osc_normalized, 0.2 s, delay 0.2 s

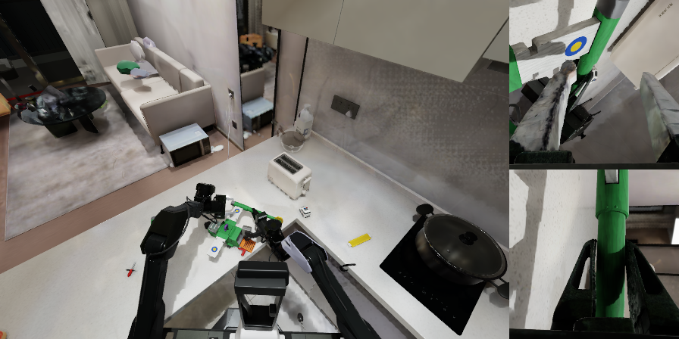R 526 32 77, 86 50 -12, 17 -6 98, 21. L 516 139 130, 49 -57 -65, 79 -2 61, 56. Camera -50 2 966, 70 3 -72, 4 -100 0

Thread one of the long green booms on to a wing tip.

[-0.045, 0.015, 0.001, 0.003, 0.001, 0.004, 0.83, 0.000, 0.000, 0.000, 0.000, 0.000, 0.000, -0.10]
